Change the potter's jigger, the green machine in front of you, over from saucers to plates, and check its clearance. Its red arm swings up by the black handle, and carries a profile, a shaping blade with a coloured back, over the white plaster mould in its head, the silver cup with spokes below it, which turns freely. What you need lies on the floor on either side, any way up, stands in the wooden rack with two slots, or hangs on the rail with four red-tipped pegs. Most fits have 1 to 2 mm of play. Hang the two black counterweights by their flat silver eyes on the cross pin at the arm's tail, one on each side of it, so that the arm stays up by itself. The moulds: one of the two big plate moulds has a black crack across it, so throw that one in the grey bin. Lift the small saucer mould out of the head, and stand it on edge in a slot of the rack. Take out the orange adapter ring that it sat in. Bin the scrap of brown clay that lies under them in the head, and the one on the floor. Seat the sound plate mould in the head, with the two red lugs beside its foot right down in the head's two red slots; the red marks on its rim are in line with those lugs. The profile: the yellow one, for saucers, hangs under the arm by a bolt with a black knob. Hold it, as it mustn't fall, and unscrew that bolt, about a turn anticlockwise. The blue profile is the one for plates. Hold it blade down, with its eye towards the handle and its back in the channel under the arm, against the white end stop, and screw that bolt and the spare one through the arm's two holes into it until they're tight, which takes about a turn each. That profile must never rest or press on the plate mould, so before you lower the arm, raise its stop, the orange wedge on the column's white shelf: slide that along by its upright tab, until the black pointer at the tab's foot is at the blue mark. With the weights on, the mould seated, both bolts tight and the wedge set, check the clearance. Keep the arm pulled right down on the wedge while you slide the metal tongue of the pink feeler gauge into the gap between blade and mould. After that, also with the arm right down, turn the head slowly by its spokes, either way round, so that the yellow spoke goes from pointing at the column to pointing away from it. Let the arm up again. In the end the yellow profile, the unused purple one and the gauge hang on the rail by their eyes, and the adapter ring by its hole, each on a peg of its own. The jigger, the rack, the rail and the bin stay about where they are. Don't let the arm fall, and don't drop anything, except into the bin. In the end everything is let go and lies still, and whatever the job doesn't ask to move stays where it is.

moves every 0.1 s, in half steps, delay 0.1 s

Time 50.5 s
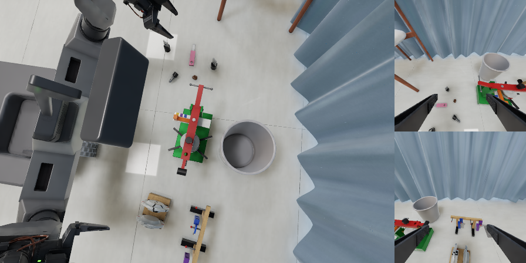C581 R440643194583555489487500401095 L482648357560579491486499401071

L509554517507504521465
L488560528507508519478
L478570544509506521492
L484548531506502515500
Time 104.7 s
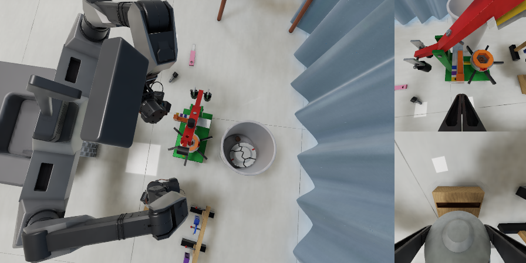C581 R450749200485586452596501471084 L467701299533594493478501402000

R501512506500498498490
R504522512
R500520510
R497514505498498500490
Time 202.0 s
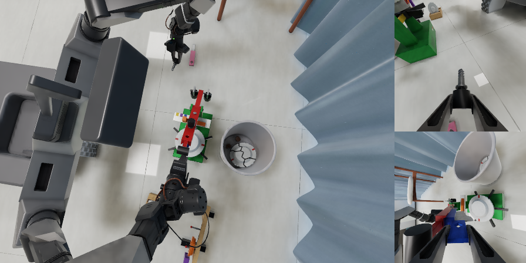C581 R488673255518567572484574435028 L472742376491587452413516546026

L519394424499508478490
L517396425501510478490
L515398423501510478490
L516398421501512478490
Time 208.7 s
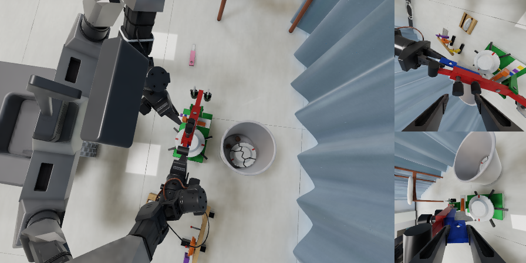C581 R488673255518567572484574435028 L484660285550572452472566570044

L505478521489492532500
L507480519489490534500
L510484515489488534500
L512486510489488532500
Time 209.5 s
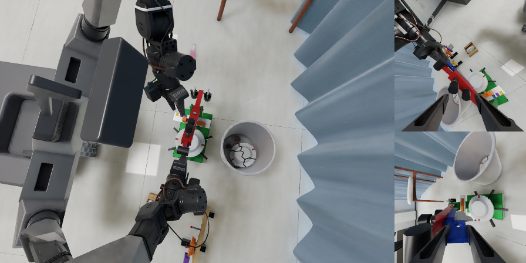C581 R488673255518567572484574435028 L485656289515581443432551553044

L521510491493488533500
L520516487493488533500
L522524485493488535500
L518526483495490533500
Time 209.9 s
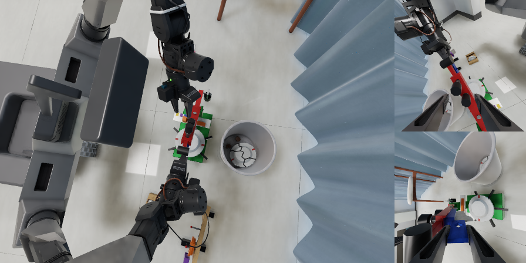C581 R488673255518567572484574435028 L488656286502579438420538546044

L515524490499492522500
L509520491501494518500
L507518491499494518500
L507518491498494516500
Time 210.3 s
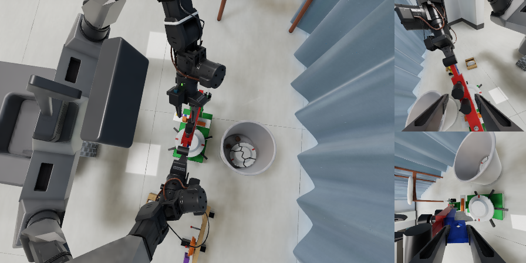C581 R488673255518567572484574435028 L490659283493577436413526541044

L505518493500494516500
L505516491500496516500
L505516491501496518500
L503514495500496514500
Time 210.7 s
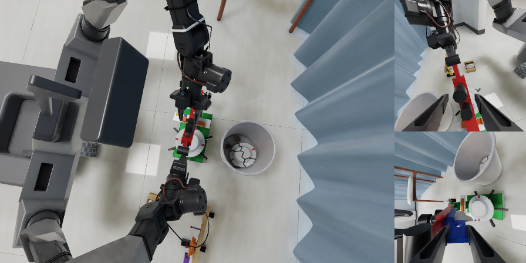C581 R488673255518567572484574435028 L491661281488575435409518538044

L500510498507464535500
L498506502514430563500
L498504502514422569500
L498504500516422568500
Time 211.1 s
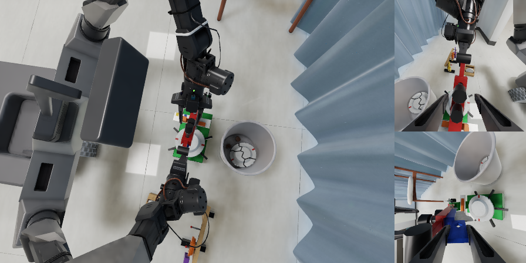C581 R488673255518567572484574435028 L492662281486574435401484504044

L498502500514424569500
L500502502514424569500
L500502502516422568500
L498502500514422569500
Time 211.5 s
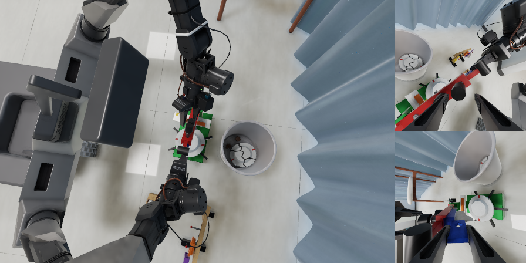C581 R488673255518567572484574435028 L491662281486574435437442448044

L500502500514424569500
L500502502514424569500
L500502500514422569500
L498504500514422569500
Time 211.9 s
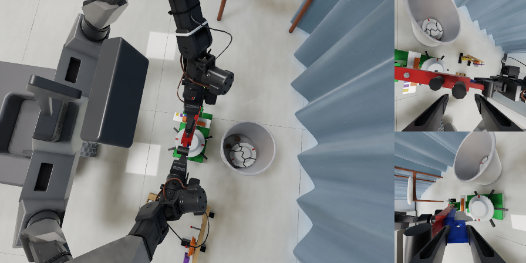C581 R488673255518567572484574435028 L492662281486574435511435424044

L498504502516424568500
L498502502516424568500
L500502500514422569500
L500504502514422569500
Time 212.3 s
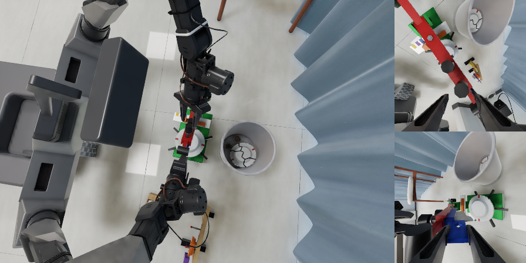C581 R488673255518567572484574435028 L491662281485574434578468447044

L498504502516424568500
L500504502516424568500
L500504502510456539500
L498504502503490508500
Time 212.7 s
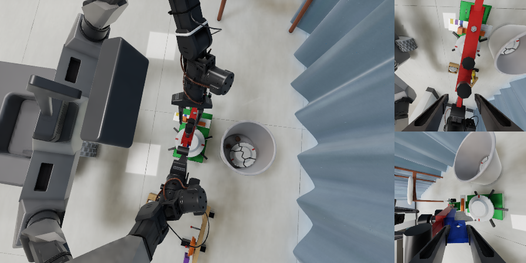C581 R488673255518567572484574435028 L492662280485574434599515495044

L498504502
L498504502
hold
hold
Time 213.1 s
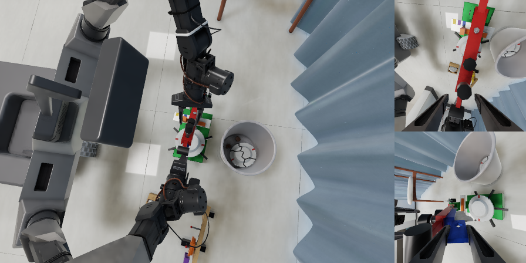C581 R488673255518567572484574435028 L491662281486574435599517497044

L501510494501498504500
L502516486501496504500
L502518484500496502500
L502514490
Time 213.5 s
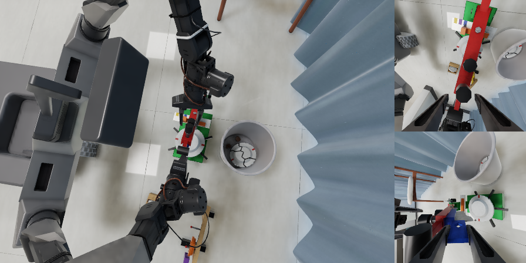C581 R488673255518567572484574435028 L492664280486574435598518500044

L499510490
L498512488
L498514486
L499512490
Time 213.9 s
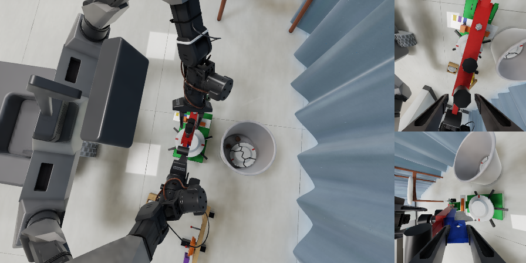C581 R488673255518567572484574435028 L492666278486574435598518500044

L497508492
L499506492
L499506494500500502460
L499504496500500502460
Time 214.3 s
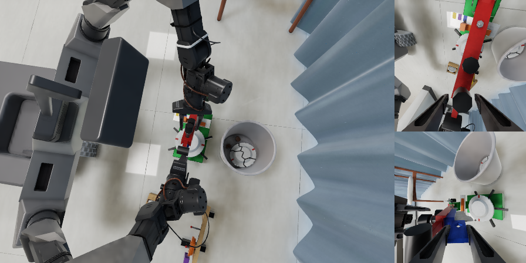C581 R488673255518567572484574435028 L492667277486574435598519500037

L500502498500500500472
L500502498500500500475
L498502498500500500475
L498502498500500500475
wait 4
L499502496
L499506494
L499506494494534471490
L499506494487568441490
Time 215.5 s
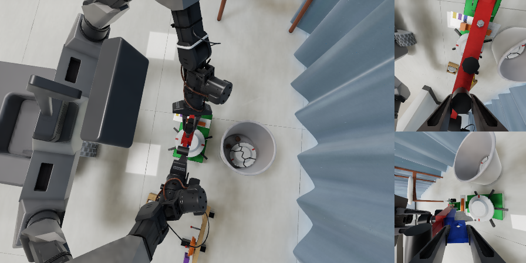C581 R488673255518567572484574435028 L492667276486575435599510490026

L499506494486578431490
L497508494486578431490
L499508496486578431490
L499506496486578433490
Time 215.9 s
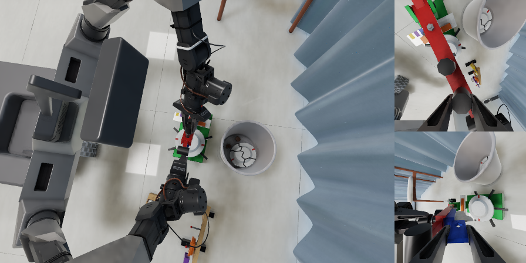C581 R488673255518567572484574435028 L491668276486574435575465444026

L500504498486578433490
L500506500486578431490
L500504500488576433490
L502504500486576433490
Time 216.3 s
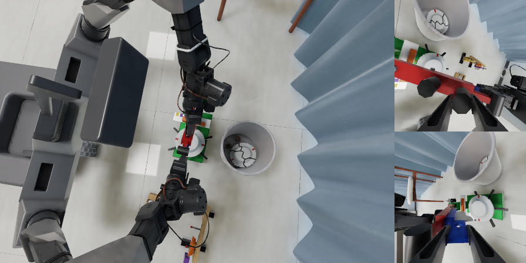C581 R488673255518567572484574435028 L491668275486574435507435425026

L500504500486578431490
L500504500486576431490
L500504500488576433490
L502502500486576431490
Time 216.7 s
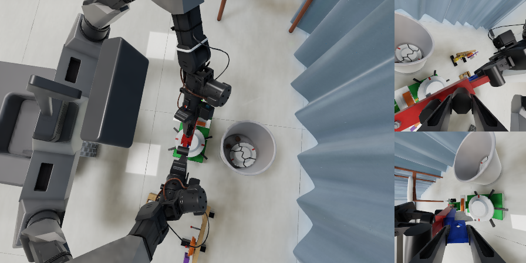C581 R488673255518567572484574435028 L491669275486574434435443450026

L500504500486578433490
L502504500486578431490
L500504500488576431490
L500504500488576433490
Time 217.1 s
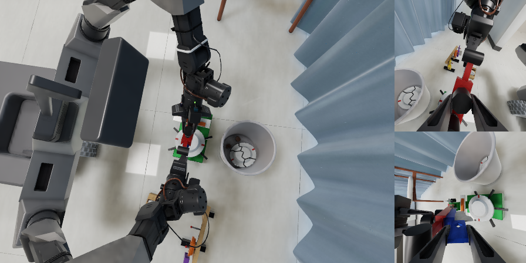C581 R488673255518567572484574435028 L491669275486574434401486506026

L502502500486576431490
L500504500486576433490
L502504500486576433490
L502502500486576431490
